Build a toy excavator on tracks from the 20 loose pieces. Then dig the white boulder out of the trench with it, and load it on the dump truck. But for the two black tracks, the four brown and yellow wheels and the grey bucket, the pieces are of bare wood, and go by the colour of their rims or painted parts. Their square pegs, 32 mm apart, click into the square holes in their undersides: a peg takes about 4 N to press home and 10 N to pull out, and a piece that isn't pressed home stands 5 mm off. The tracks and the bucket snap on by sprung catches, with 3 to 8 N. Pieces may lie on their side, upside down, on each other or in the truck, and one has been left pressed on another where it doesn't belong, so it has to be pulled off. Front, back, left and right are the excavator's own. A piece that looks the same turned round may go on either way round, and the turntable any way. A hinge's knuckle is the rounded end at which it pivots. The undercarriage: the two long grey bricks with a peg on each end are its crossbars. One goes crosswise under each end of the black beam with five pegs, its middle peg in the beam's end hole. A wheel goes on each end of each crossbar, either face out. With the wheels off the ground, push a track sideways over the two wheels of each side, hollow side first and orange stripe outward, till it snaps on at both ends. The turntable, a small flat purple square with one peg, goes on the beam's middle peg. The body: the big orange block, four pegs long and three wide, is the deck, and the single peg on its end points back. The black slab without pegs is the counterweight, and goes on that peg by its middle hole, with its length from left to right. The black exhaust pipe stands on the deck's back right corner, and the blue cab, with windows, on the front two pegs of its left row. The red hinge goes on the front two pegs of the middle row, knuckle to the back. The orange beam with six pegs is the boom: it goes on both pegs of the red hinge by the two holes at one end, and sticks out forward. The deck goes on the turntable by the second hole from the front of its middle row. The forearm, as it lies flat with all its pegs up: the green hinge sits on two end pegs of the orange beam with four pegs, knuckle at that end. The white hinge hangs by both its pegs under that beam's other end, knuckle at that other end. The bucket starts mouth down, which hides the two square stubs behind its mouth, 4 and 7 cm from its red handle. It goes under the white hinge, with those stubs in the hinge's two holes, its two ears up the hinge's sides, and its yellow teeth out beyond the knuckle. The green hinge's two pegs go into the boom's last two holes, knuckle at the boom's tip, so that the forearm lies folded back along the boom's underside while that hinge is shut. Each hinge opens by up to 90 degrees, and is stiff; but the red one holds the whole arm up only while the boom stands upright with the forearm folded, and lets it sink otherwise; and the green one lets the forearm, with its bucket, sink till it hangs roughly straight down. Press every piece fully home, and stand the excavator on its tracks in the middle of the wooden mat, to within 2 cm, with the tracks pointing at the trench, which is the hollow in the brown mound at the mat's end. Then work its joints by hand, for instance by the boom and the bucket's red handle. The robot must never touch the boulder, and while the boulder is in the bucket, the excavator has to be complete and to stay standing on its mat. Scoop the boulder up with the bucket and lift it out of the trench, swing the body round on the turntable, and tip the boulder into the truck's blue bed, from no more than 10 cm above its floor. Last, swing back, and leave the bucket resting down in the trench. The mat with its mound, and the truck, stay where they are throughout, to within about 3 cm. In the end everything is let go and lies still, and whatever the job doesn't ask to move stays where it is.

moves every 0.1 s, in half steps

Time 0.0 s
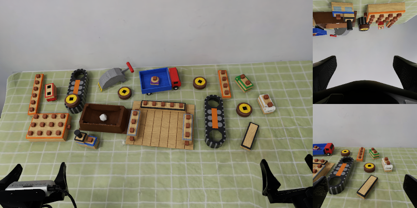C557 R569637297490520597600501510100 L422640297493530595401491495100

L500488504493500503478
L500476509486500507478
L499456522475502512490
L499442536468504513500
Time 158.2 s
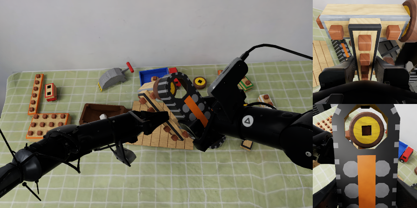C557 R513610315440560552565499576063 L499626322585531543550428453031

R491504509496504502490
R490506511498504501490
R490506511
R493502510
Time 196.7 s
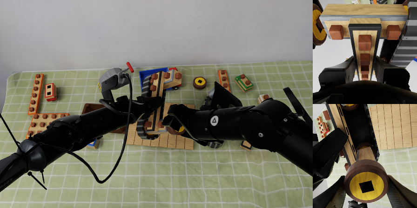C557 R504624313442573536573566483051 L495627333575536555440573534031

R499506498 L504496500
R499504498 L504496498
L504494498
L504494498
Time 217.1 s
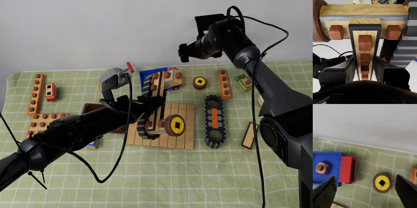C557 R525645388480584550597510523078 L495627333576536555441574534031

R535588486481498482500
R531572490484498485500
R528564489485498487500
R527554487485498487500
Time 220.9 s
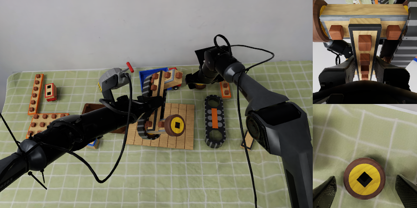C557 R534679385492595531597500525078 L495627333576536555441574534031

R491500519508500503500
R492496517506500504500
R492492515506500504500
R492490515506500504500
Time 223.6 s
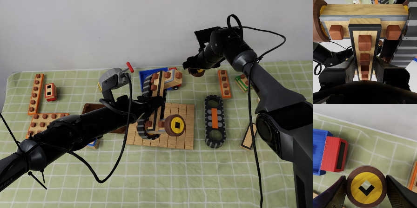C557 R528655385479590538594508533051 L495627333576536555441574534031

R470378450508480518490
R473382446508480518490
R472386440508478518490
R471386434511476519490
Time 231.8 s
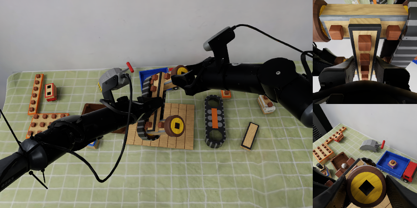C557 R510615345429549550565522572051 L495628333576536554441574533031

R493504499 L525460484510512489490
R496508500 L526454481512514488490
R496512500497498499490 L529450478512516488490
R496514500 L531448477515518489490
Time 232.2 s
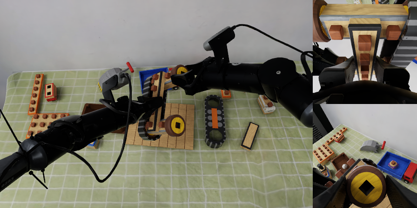C557 R509615346428549550565522573051 L495627333576535554442575532031

R495518498495496498490 L532444474515518489490
R495520498495496498490 L536440472516520488490
R495520498495498498490 L537436470518522487490
R495522498495498498490 L540430468520522486490
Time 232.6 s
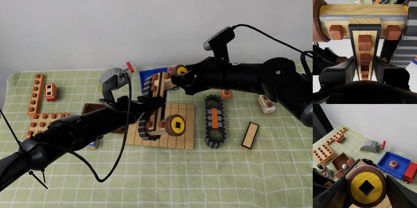C557 R509615346428549550565522572051 L495627333576535554443575532031

R495522498495496498490 L540432468520522486490
R495522498495496498490 L540432468520522486490
R495522498495496498490 L540432468520522486490
R495522498495496498490 L540432468520522486490
R495522498496496495490 L540432468520522486490
R495522498495498498490 L540432468520522486490
R495522498495498498490 L540432468520522486490
R495522498495498498490 L540432468520522486490
R495522498495496498490 L540432468520522486490
R495522498495496498490 L540432468520522486490
R495522498494496496490 L540432468520522486490
R495524498494496496490 L539430466520524486490
R495524498495496498490 L541428465520524486490
R495522498495496498490 L541430465520524486490
R495524498494496496490 L541430465520524486490
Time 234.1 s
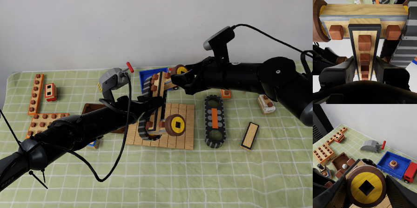C557 R509615346428549549565522573051 L495627333576535554443576531031

R495524498494496496490 L541430465520524486490
R495524498495496498490 L541430465520524486490
R495524498495496498490 L541430465522524485490
R495524498495496498490 L541430465522524485490
R495524498494496496490 L541430465522524485490
R495524498494496496490 L541430465522524485490
R495524498494498496490 L541430465520524486490
R494524496495498498490 L541430465520524486490
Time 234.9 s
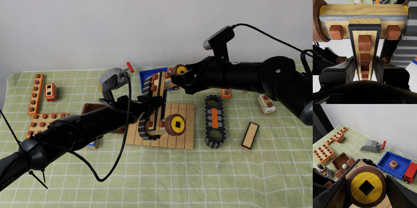C557 R509615346428549549565522573051 L495627333576535554443576531031

R494524496495498498490 L541430465520524486490
R494518496 L532446474517518490490
R496514495497498499490 L524460480514514493490
R496510495 L519468484514512496490
R496508497 L514474487512510497490
R496506497500498500490 L511480490510508498490
R496504497 L509484491508508498490
R496504497 L506488495507506501490
R500500496 L505492496507504501490
R504494494 L501496497505502502490
R506490493 L498500501504502505490
R506488495500500500490 L496500502504500505490
R504488494 L496500502504500505490
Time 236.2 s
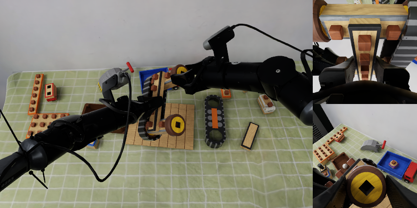C557 R509615346428549549565523573051 L495627333576535554442575532031

R504488494 L496500502504500505490
R504488494
R504488494 L496498502
R502488495 L496498502
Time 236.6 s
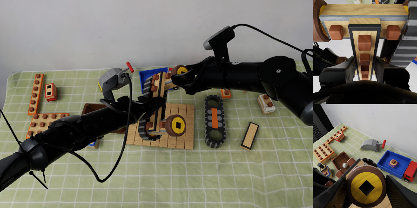C557 R510615345428550549565523572051 L495627333576536554442575532031

R501488497 L495498503
R501490497 L495498503
R501492497 L495500503
R499494498 L495500503
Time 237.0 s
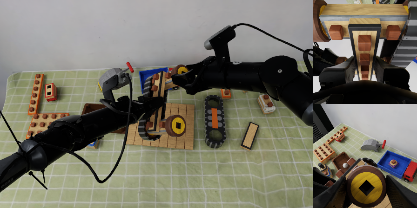C557 R510614345428550549565523573051 L496627333576535554442575533031

R500496500 L495502504
L495504504
L495504504
L496504502
L496502502
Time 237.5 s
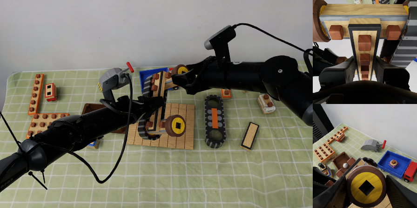C557 R510614345428549549565523573051 L495627333576535554442574534031

L496502502
L496502502
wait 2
R500498500503500501516
R500498500503500501516
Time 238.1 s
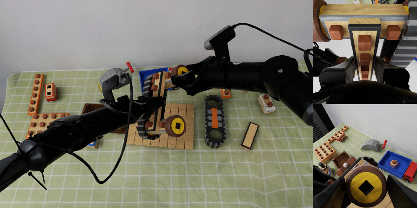C557 R510614345428550548564522573055 L495626333576535554441573535031

R501498502501502502511
L501506502
L501506502
L500506500
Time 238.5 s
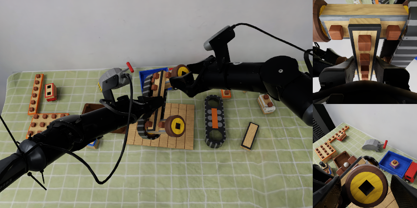C557 R510614344427549548563522574066 L495626333576535554441573536031

R514490493498502501500 L499506503
R528484485497502499500 L499506503
R530492470488500497500 L498504501
R527506459479498492500 L500504500
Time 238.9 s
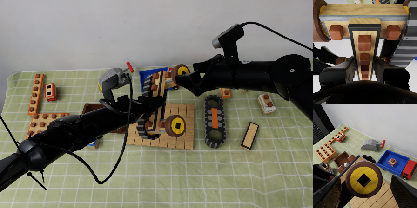C557 R513612342428550548565525572066 L495626333576535554442573535031

R508536461467498487500 L500504500
R495556469461500483500 L500504500
R492568482460506481524 L498504501
R494578492459510479524 L498504501
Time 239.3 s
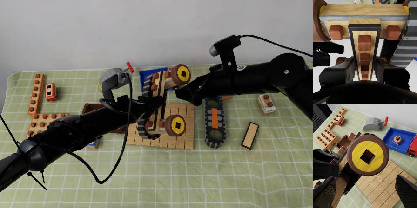C557 R514619337433564537569534564083 L495626333576535554442574534031

R506586499460514477511
R515586504464518475500
R523586507466520474500
R529586511468524473500
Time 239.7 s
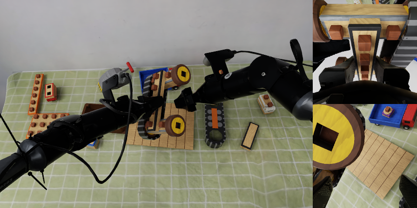C557 R517633337446579529579537548089 L495626333576535554442574534031

R536584512471526471500
R540582514473528471500
R544580515476528472500
R549580515478530471500
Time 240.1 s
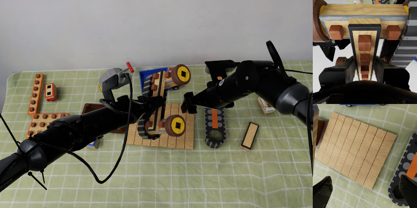C557 R523645338462590523591531528089 L495626333576535554442574534031

R551578516481530469500
R554576517483530468500
R537550514490520478500
R535544513493520479500
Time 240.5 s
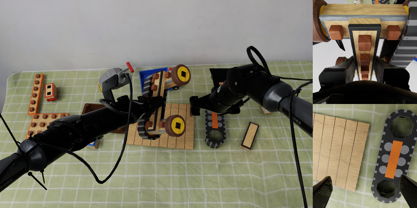C557 R531656340478596519597520511089 L495626333576535554442574534031

R535542513494518478500
R536542512494518478500
R525532511495512485500
R522526510496510486500
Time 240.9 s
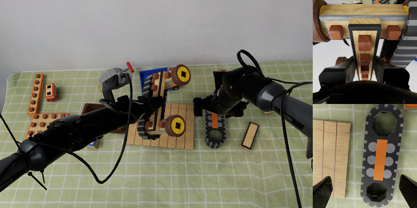C557 R536661341488598518599512501089 L495626333576535554442574534031

R519524509498508486500
R519522509498508486500
R517520508499508487500
R517518508499506489500
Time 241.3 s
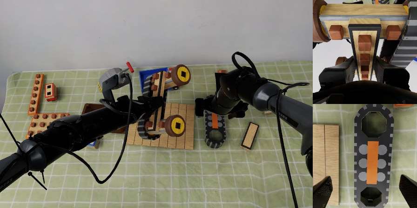C557 R539663342494598518600507495089 L495626333576535554442574534031

R515518508499506489500
R514520507497504488500
R516520506497504488500
R509514505498502492500
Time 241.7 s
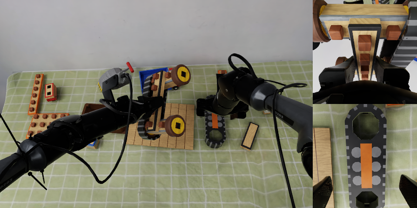C557 R541666342499598517600503491089 L495626333576535554442574534031

R506508504499500494500
R502506504
R502506504
R502506504
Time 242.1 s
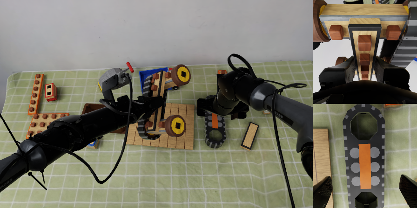C557 R541666343499598517600502490089 L495626333576535554442574534031

R502506504
R501504502
hold
hold
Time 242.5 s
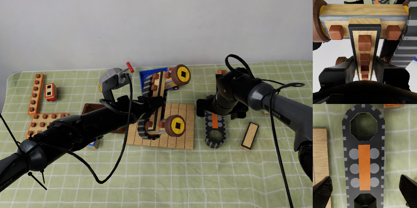C557 R541666343501599517600501491089 L495626333576535554442574534031

hold
hold
R501512502
R501526502
R500540504
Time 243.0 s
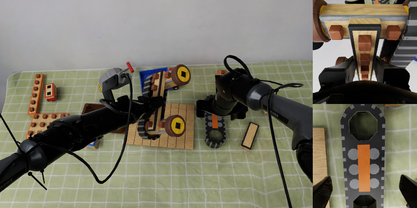C557 R541668343502599516600500491089 L495626333576535554442574534031

R502546508
R500544509
R501528506
R500522504
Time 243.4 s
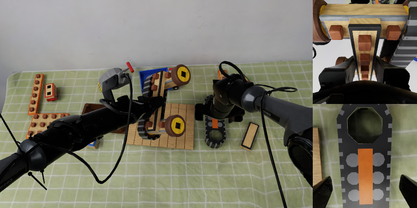C557 R541674344502599516600500492089 L495626333576535554442574534031

R500522504
R500524504
R502524504
R501518502
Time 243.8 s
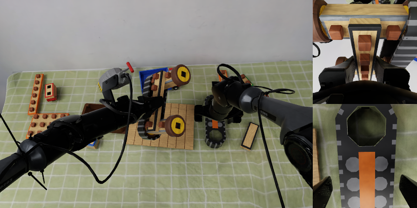C557 R541677344502599516600500492089 L495626333576535554442574534031

R502518504
R502518504
R504518503
R503514501
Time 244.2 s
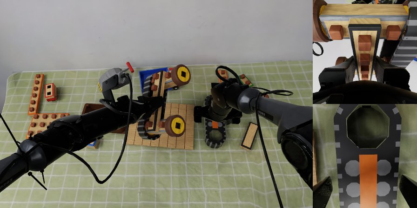C557 R540679344502599516600500492089 L495626333576535554442574534031

R503508501
R503506501
R503506501
R503506501
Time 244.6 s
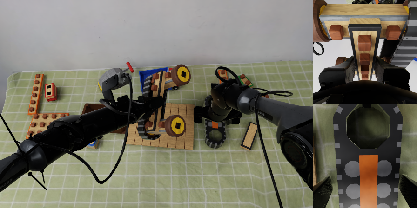C557 R540680344501599516600500492089 L495626333576535554442574534031

R503504501
R504502500
hold
hold
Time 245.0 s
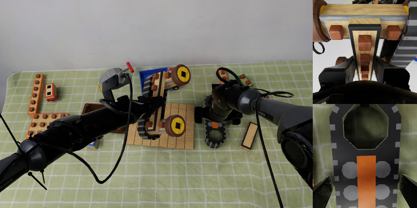C557 R541680344501599516600500492089 L495626333576535554442574534031

hold
hold
R500498500500500500461
R500498500500500500461
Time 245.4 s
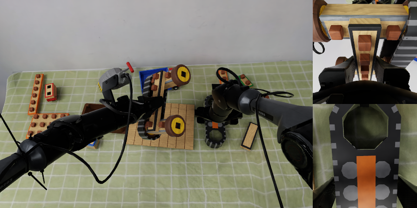C557 R541680344501599517600500492069 L495626333576535554442574534031

R500498500500500500476
R500500500500500500488
R500500500500500500488
R500498500500500500488
R499482498
R501464497
R501434484502500504490
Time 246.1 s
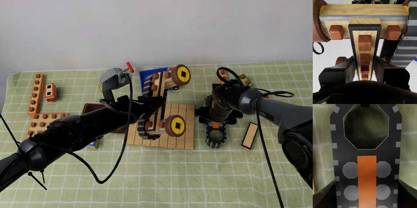C557 R541679344502599516600500492063 L495626333576535554442574534031

R496406473505500506490
R493388452508502512490
R492384431509502515490
R486382423509500520490
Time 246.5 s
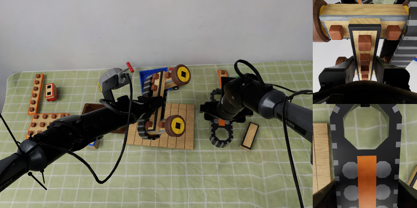C557 R542661337496598522599506490063 L495626333576535554442574534031

R476380425514500525490
R463376435516498530490
R456372443520498533490
R448370449520496537490
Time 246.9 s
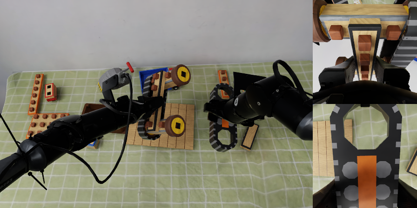C557 R537641328482593532597522491063 L495626333576535554442574534031

R444370451520496539490
R441372455520494539490
R438368456524492542490
R426378479525490544490
